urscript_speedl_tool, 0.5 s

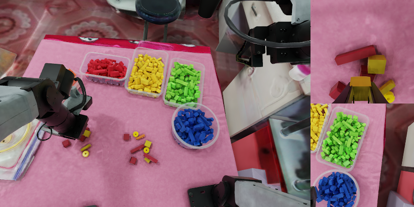R 256 247 253, -6 88 48, 99 0 13, 98. L -201 512 148, 0 100 1, 97 0 -22, 17. Camera 560, 8 89 45, 100 -9 0

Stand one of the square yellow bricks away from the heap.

speedl(in_tool([0.000, 0.000, 0.000, 0.00, 0.00, 0.00]), a=5) # right
rq_move(0) # right
speedl(in_tool([0.154, 0.147, 0.003, -0.02, -0.03, -0.48]), a=5) # left
rq_move(226) # left
